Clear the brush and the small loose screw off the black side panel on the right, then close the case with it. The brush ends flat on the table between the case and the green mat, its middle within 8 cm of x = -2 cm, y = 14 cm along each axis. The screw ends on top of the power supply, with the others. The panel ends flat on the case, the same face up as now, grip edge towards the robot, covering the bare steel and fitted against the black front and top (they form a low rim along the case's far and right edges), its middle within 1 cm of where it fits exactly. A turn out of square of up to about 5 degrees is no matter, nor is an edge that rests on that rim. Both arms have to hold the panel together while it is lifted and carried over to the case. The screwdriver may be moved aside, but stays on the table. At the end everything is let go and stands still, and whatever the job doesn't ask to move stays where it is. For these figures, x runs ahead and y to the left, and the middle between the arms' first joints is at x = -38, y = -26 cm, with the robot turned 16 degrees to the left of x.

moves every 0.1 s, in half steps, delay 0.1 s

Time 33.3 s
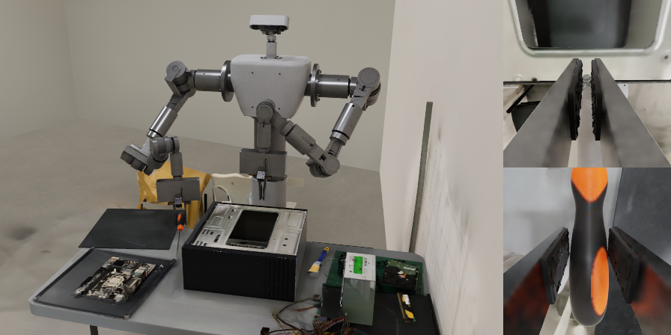C520 R434723698507599491400506495029e391683760 L514685676499600500402499520005e574655680

R549504399498520461490 L605500443498500500495e600504454
R552506396500520459490 L593500421496500499495
R540520430500512475490 L577500398494500500495
R529536466499504490490 L563500383492500502495
R517532487 L559500376492498502495
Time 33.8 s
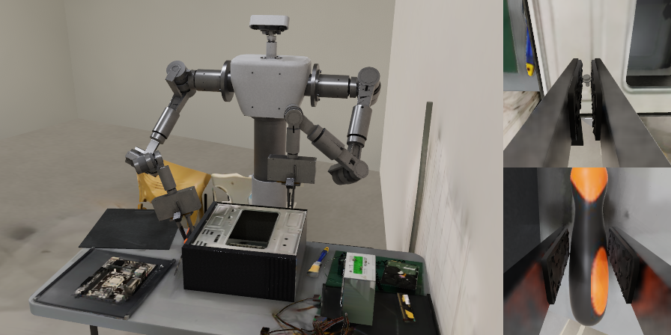C520 R445726676533593487407534510029e397682754 L538686657499600497402500522005e597655670

R510520498 L559498376492500502495
R506512499 L560498378492500502495
R504508499 L560498378492500502495
R500502500500500500516 L558498380492500502495
R500500500500500500516 L560498378492500500495e537468482
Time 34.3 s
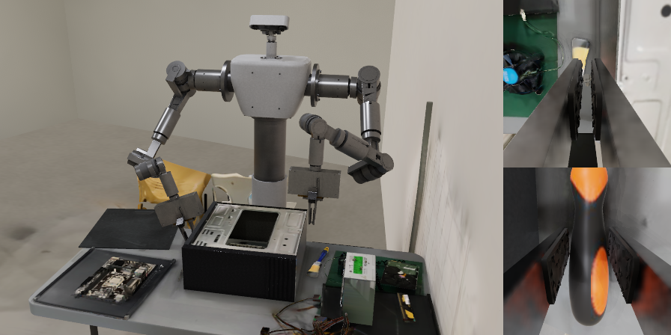C520 R447730675534593487407536510030e399683755 L553686625497600491403499523005e615646661

R496492501500500500513 L560498378492500500495e527468485
R492482502 L556498379492500502495
R483456506 L559498376492500502495
R477434508 L559498376492500502495
R481448505 L553504390494498501495
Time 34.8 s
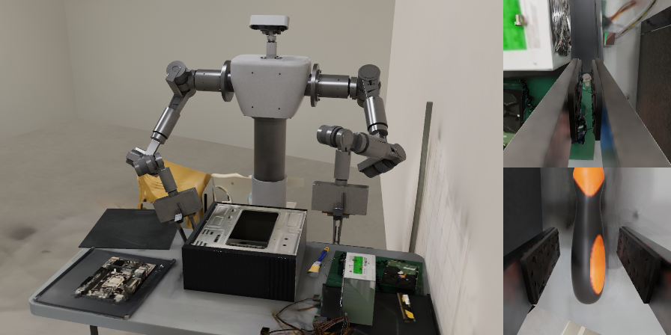C520 R445725677534593488407535509044e398683754 L569687592496599484403500524005e622636657

R486468503e499496494 L547510400494498501495
R494484501 L527526442
R498496500 L504538484
L498528500
L500516500e493518506
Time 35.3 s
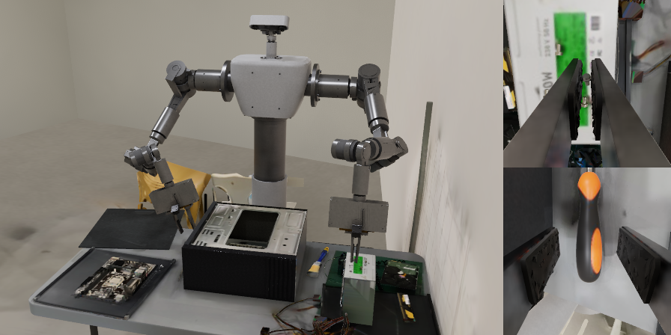C520 R443718677535593487407536510044e397681752 L577692575495598480403500523005e622630654

L500510500500502500514e493514506
L500504500500502500512
L500502500500500500506
hold
hold
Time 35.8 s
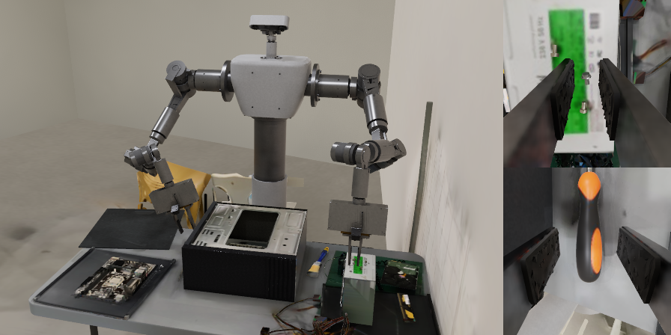C520 R443718677535593487407536509044e395681754 L577693575495598480403500524017e621632655

hold
R484500510495496503500 L499466502
R469498518487492507500 L498432507
R434498539477484516500 L468444543501500506522
R405496557469476522500 L443472584502502510522
R390498569464474528500 L432496606504504509506
R384496572462474528500 L427504611504502509500e481570530
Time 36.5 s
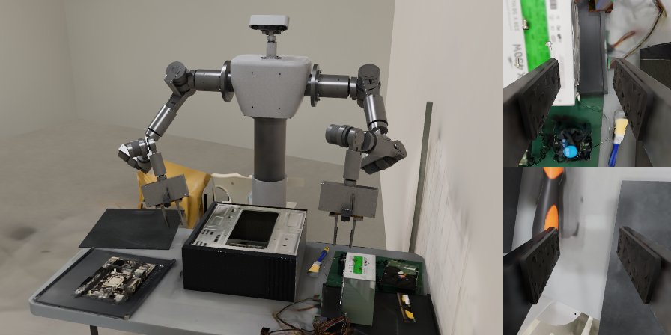C520 R427717686525593473403522489044e383682771 L568683586490598481403495524039e621635656

R382496573462474528500 L426506616506502509500e469570533
R382496573464474528500e419454696 L424506616507504511500
R387496574463474526500e432428707 L425506612505502511500
R385496576463474526500 L424506614505502511500
R390498579464472528500 L424504614504504509500
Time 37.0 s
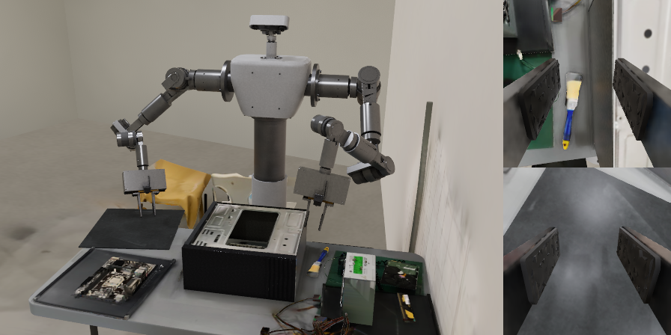C520 R397714704514582444409488461044e361668818 L549683617480597486404484525039e614651665

R394498580462472528500 L424504614504504509500
R423502586460472529500 L424502616505502511500e436552549
R450506589460470531500 L424502616505502511500e431552554
R478512594458468531500 L422504615505504511500
R490506591454468532500 L422504615505504511500
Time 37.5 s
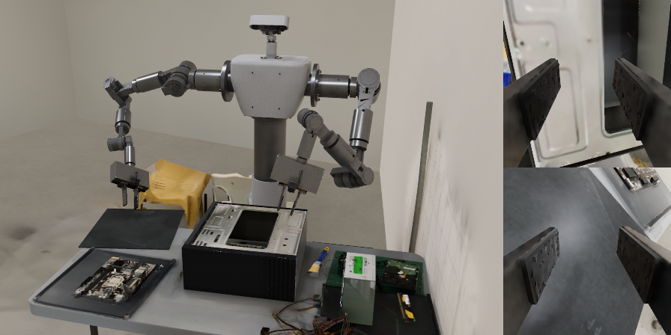C520 R378714724514558420431447450044e347628851 L528684647471595490407474526039e600664677

R498500591451464535500 L424502614505502511500
R504502590453464533500 L424502616505502511500
R508506589454466532500 L424502614505502511500
R510508588454466532500 L422502615505504513500e457522550
R509514584454466530500 L417506612509504520500e475530556
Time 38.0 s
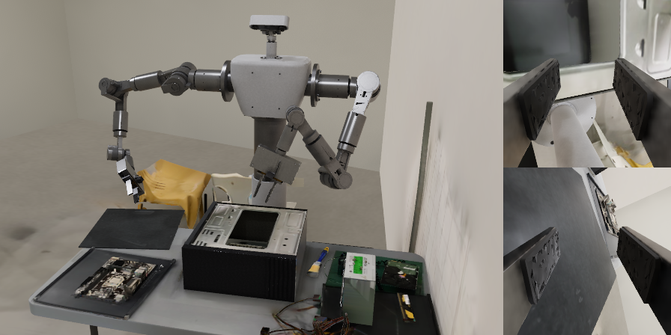C520 R377714747529525408469411466044e345623851 L508684677461592495410464526039e585673692

R508518581454466530500 L413510606511506528500
R509554551461470526500 L414512600514506532500
R506590525468476520500 L417516597517506533500
R507578504477484514500 L441512570513504526500
R507558496485490508500 L464508544506502515500
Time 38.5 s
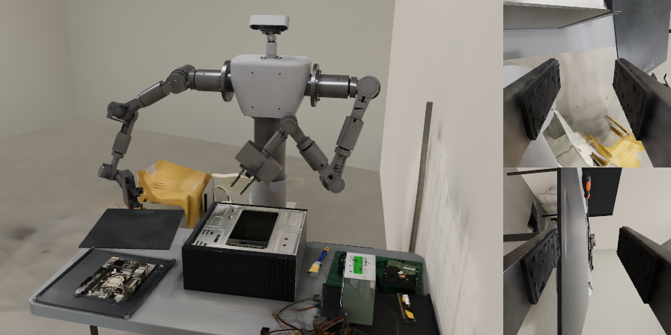C520 R378727763550503414498400495044e355649848 L486687704439579507424439524039e583683708

R505528497494496501500 L482504519502500508500
R505506497 L495500503
hold
hold
hold
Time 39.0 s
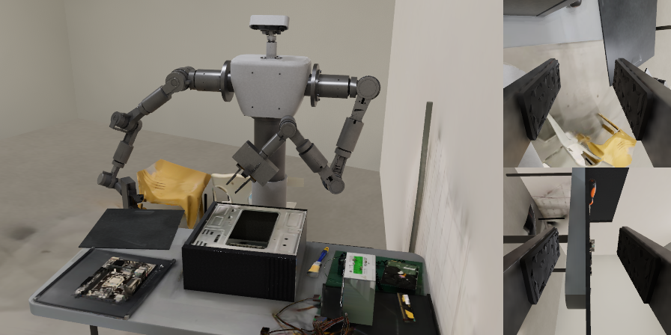C520 R379733762553501415500400499044e359659842 L483687708435575509428435523039e584685714

hold
R514502474
R530502449
R533500444
R530498449
R519500468500498500460
R510500483500498500460
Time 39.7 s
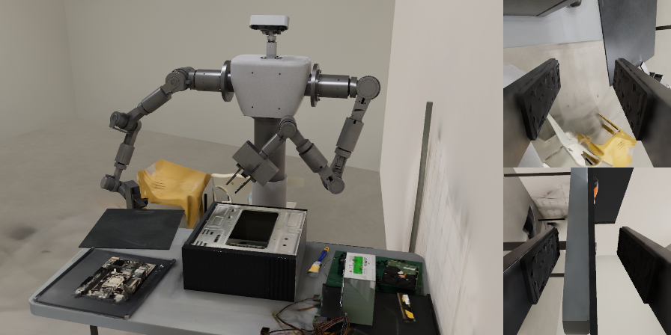C520 R386733751553501415500400498035e359659841 L483687708435575509428435523039e584685714

R502500493498500500476
hold
hold
hold
hold
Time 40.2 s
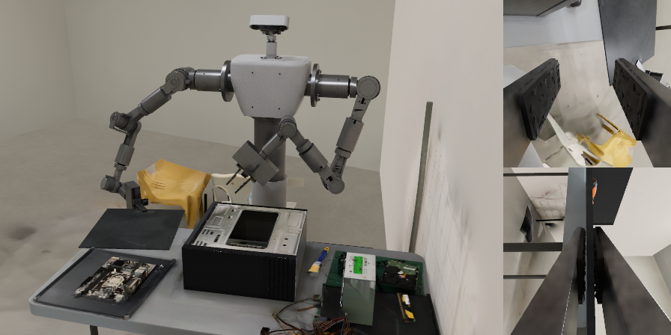C520 R387733750553500415500400500004e359659840 L483687708435575509428435523039e586686715

R509500502502502500497 L493512512503502505500
R517500504 L485522522507504513500
R535500508500506500497 L469546547514506530500
R550500512500510500497 L454568569519506543500
R561502513500512500497 L453582582522506546500e588546630
R564502515500512500497 L449580583522508548500e571528612
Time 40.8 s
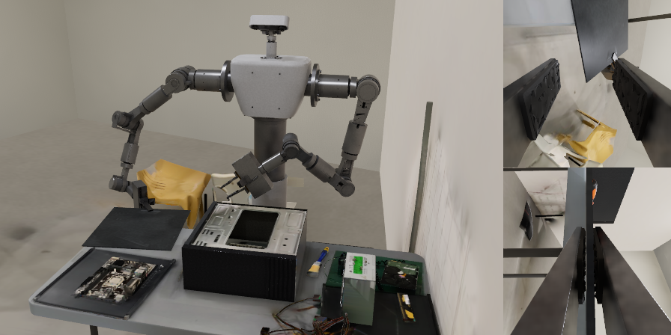C520 R395733751548500412500400500004e361658845 L474698718418555519449416520039e599694728

R564502515502512500497 L448584587527508549500
R559502512502512500497 L447580584527506549500
R542502510500508500497 L456592565523504542500
R527500508 L462602545519504536500e431492530
R511500503 L473592523517502527500e411490539
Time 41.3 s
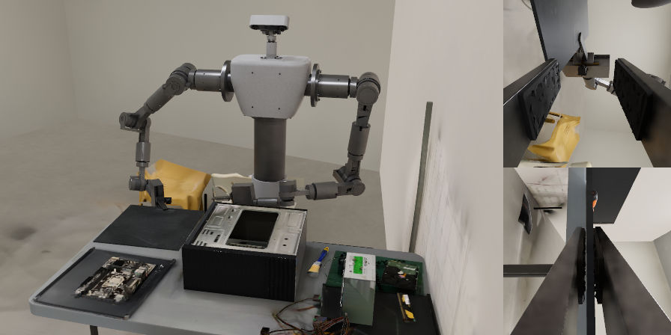C520 R409733753540500408500400500004e368659852 L462721739407514533488401507039e609697740

L475568517516500523500e408484521
L485528506509498510500
L491500498
hold
hold
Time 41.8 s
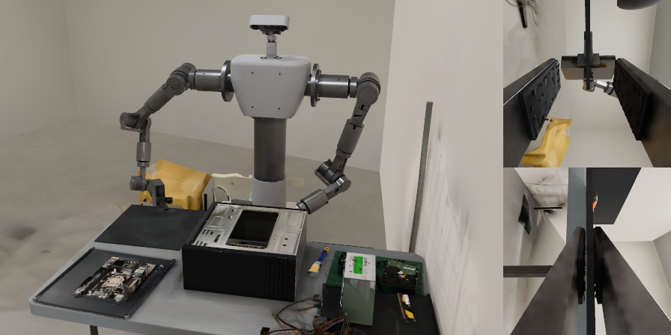C520 R409733754540500408500400500004e368659853 L458733742406501533499400500039e595695744

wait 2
L469498510
L436498518
L433498519
L439496520
L462496512502500501460e464486478
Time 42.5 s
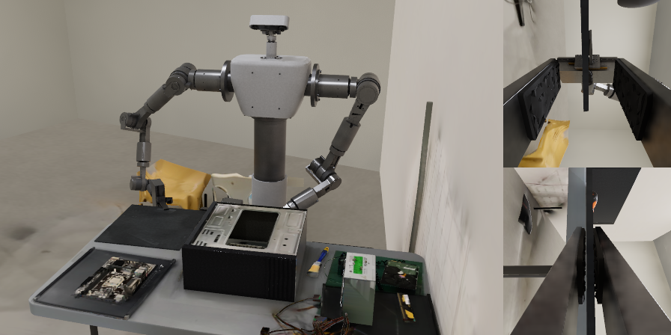C520 R410733754540500408500400500004e368659853 L447733746406500534499400500039e585692743

L481496505502500501460e487494474
L492500500500500500480
hold
hold
hold
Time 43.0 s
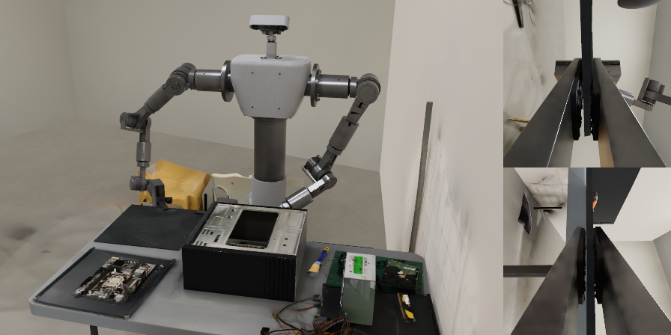C520 R409733753540500408500400500004e368658853 L443733747406500533500400500004e581690740

R500486500 L500486500
R500474500 L500474500
R506436499 L508438498
R513402495 L515402494
R512392497 L519392493e574518459
R514386497 L519386495
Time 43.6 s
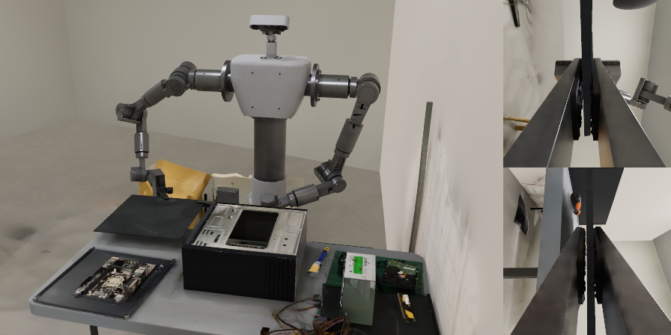C520 R411717752540501408499400499004e362648858 L445717746406501534499400499004e592694738

R517386496 L521384493
R517388496 L522388490e536498456
R536412481 L539412476e539506500
R554438468 L553434464
R574470450 L576470450
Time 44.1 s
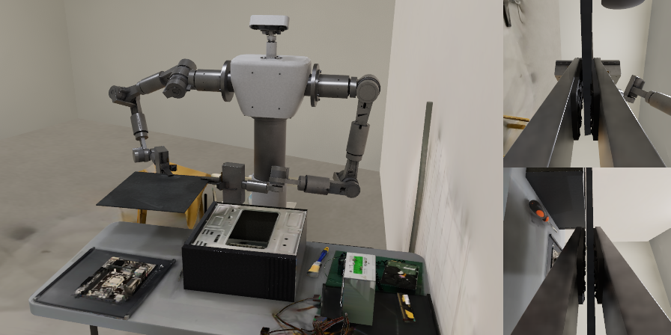C520 R419690749540501408499400499004e356632862 L452690742406501534499400499004e606695727

R592490438e554578509 L593490435e575508512
R600498431e569598505 L602500431e575510528
R602500431 L601500433
R602500429 L602500431
R601498427 L604500429e578490491
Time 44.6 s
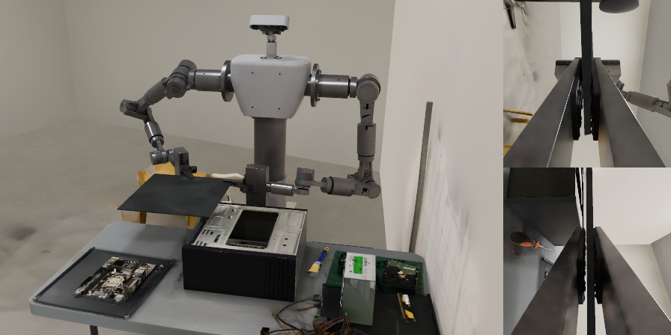C520 R444688732540501408499400498004e370651861 L477688725406501534499400499004e625695726

R602498429 L602500429e571488496
R604498429 L602500431
R600498431 L599500434
R593496435 L591500436
R569496454 L567500454
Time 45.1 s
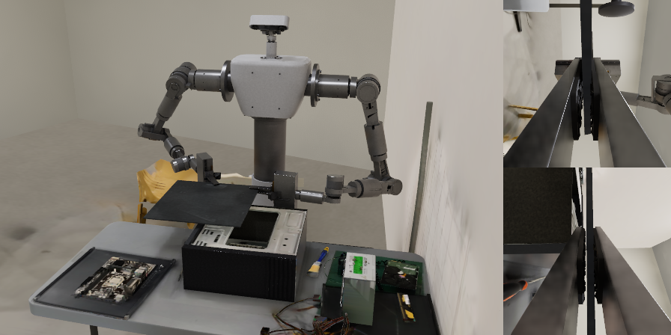C520 R470688714540501408499400499004e392675852 L504688707406501534499400499004e644691722

R544496470 L542498471
R519498487 L519498487
R505498497 L505498497
hold
hold
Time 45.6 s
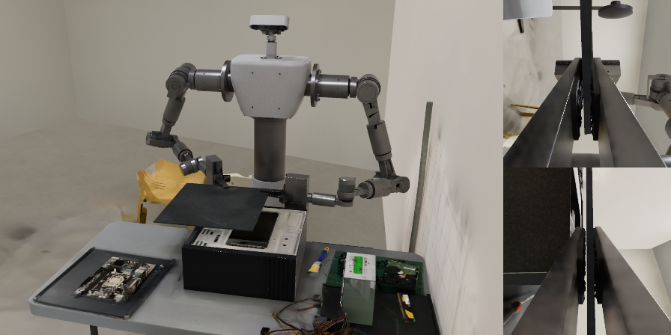C520 R478688708540501408499400499004e402682847 L512688701406501534499400499004e649689721

Le483512521
Le465522542
Le455526551
Le453524549
Le450520546
Le449518544
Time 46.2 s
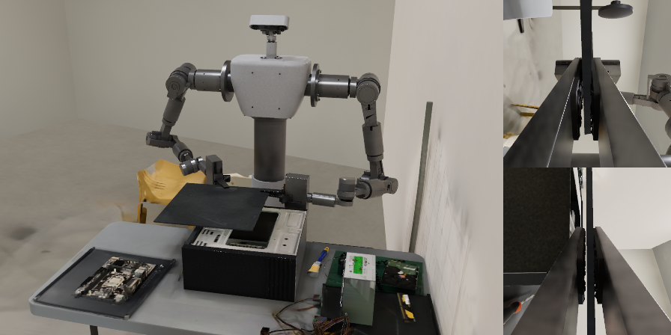C520 R478688708540501408499400499004e402682847 L512688701406501534499400499004e640693730

Le445516543
hold
hold
hold
hold
